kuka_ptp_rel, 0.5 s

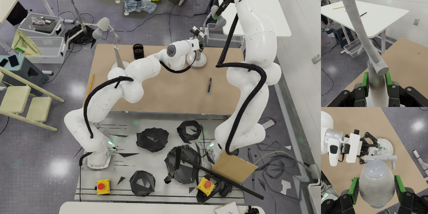R joints 5 22 -7 -50 21 79 -50, 650 -307 419, 9 29 -95, 86 -51 -8, 62. L joints -45 54 -2 -65 -9 185 11, 673 -272 178, 62 -66 -42, -73 -68 0, 29. Camera -293 16 1123, 43 -1 -90, 2 -100 2

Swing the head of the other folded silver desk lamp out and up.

R: PTP_REL {A1 -2.17, A2 -2.54, A3 -0.32, A4 -2.35, A5 0.26, A6 -1.22, A7 -2.09}
R: GRIP(82.2)
L: PTP_REL {A1 1.57, A2 -6.52, A3 -2.19, A4 -10.14, A5 0.11, A6 3.60, A7 1.14}
L: GRIP(81.8)
